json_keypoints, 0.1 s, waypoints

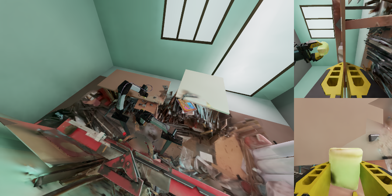R -446 -177 12, -55 3 -84, 5 100 0, 53. L -278 -141 -121, -100 -1 0, 0 2 -100, 2. Camera 355 182 920, -62 -25 -74, -38 93 0
{"right": {"points": [-379.9, -180.4, 112.2, -447.4, -213.1, 11.7, -443.9, -140.6, 12.0]}, "left": {"points": [-158.1, -139.8, -120.5, -278.0, -140.4, -132.1, -278.1, -140.9, -109.9]}}

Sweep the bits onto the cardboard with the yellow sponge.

{"right": {"points": [-311.7, -132.9, 145.4, -366.8, -175.5, 42.8, -377.5, -113.6, 42.1]}, "left": {"points": [-158.9, -140.7, -120.2, -278.8, -140.8, -130.6, -278.9, -141.2, -110.6]}}
